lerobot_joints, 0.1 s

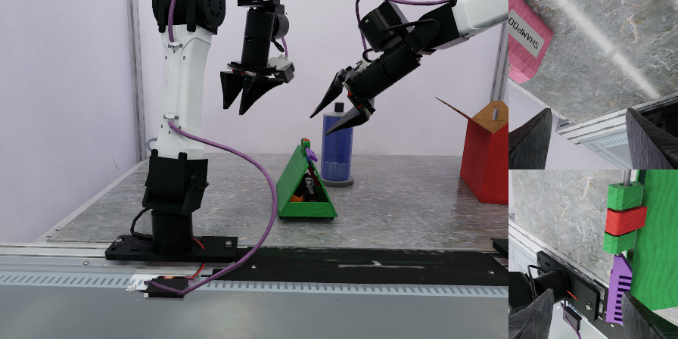R joints 51 82 60 -17 -10 64, 204 50 194, 34 71 -62, 2 -66 -75, 42. L joints -24 101 103 -89 -10 19, 285 227 212, 12 14 -98, -66 -73 -19, 46. Camera -551 157 300, 96 4 -26, 4 -100 0
{"right_j1.pos": 51.3, "right_j2.pos": 82.3, "right_j3.pos": 59.7, "right_j4.pos": -16.6, "right_j5.pos": -9.7, "right_j6.pos": 64.3, "right_grip.pos": 49, "left_j1.pos": -23.6, "left_j2.pos": 100.6, "left_j3.pos": 103.0, "left_j4.pos": -88.8, "left_j5.pos": -10.4, "left_j6.pos": 18.9, "left_grip.pos": 53}

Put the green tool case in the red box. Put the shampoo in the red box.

{"right_j1.pos": 57.7, "right_j2.pos": 86.8, "right_j3.pos": 69.6, "right_j4.pos": -30.1, "right_j5.pos": 7.9, "right_j6.pos": 62.4, "right_grip.pos": 48, "left_j1.pos": -19.1, "left_j2.pos": 100.7, "left_j3.pos": 104.1, "left_j4.pos": -88.6, "left_j5.pos": -9.1, "left_j6.pos": 8.5, "left_grip.pos": 54}
